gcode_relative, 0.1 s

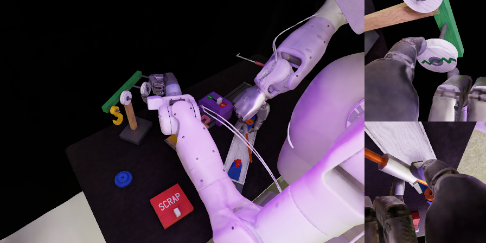R 279 55 119, -15 -4 -99, -67 -73 13, 15, tips -52 -84 193, -47 -103 193, -28 -77 100, -9 -79 93, 10 -87 83. L 573 268 241, 90 40 -19, 44 -82 37, 43, tips -53 71 198, -54 127 200, -23 75 103, -3 77 97, 16 85 87. Camera 59 525 703, 52 -42 -75, -63 -78 -1

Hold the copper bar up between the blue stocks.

T1 G91 G1 X0.0 Y0.0 Z0.0 A0.0 B0.1 C-0.2 S0.0
T2 G91 G1 X0.0 Y0.0 Z0.0 A0.0 B0.0 C0.0 S0.0
